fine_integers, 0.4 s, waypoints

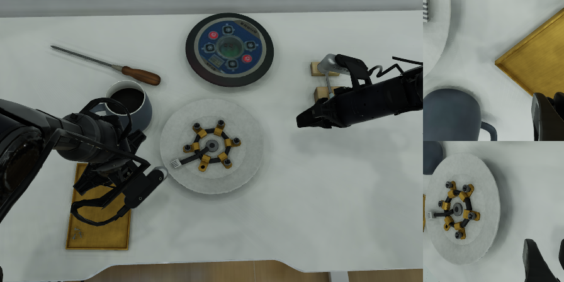R 389 -184 88, 15 64 -76, 27 -76 -59, 26. L 312 186 70, 20 15 -97, -68 74 -3, 12. Camera 8 34 863, 41 -4 -91, -5 -100 2
38873,-18383,8800,-24388,-2706,-3130,2561,31180,18605,6991,-10583,27006,939,1199

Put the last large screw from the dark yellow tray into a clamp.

38896,-18378,8819,-24395,-2714,-3145,2606,30786,17585,8581,-14509,25917,-1007,0
